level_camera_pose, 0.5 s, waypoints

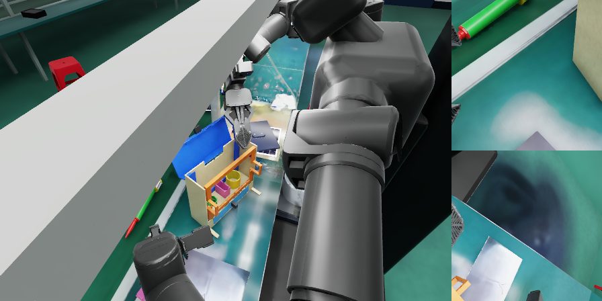R 47 484 534, 15 66 -74, -98 0 -20, 0. L -197 706 355, -28 79 55, 31 62 -72, 57. Camera 788, 0 69 73, 100 0 0
R512621383515566426402500480000 L451676339472579555531562428057

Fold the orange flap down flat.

R499634389478560423404501528000 L432677356485590540573538444058
